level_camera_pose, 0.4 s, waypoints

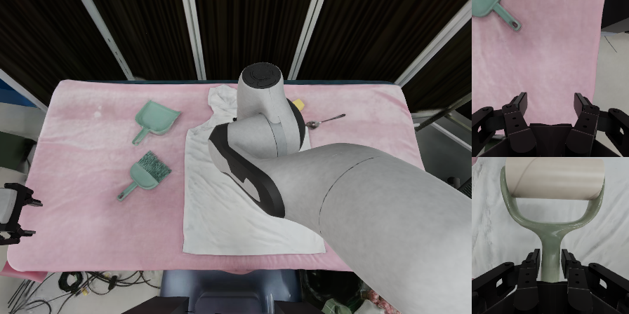R 44 693 300, 0 100 1, 3 1 -100, 27. L -515 646 86, 0 100 0, 1 0 -100, 60. Camera 851, 0 93 36, 100 0 0
R511673325500600501503501400027 L371662272500600500501500400060

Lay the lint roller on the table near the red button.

R550676305500600499501499400000
